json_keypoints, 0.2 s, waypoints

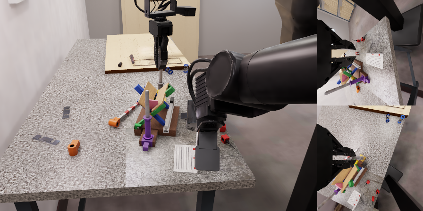R 399 -137 169, 0 -1 -100, -57 82 -1, 12. L 240 144 102, 6 -71 -71, 100 9 0, 25. Camera 242 755 499, 16 -86 -48, -98 -18 0
{"right": {"points": [399.5, -135.8, 289.4, 408.5, -149.9, 169.5, 390.3, -123.4, 169.3]}, "left": {"points": [232.3, 229.0, 186.6, 262.3, 146.4, 101.9, 217.6, 142.2, 102.0]}}

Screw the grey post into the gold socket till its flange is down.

{"right": {"points": [401.6, -136.8, 288.6, 404.8, -148.6, 168.6, 397.6, -125.0, 168.6]}, "left": {"points": [232.4, 229.0, 186.7, 262.9, 146.5, 101.9, 217.3, 142.2, 102.0]}}
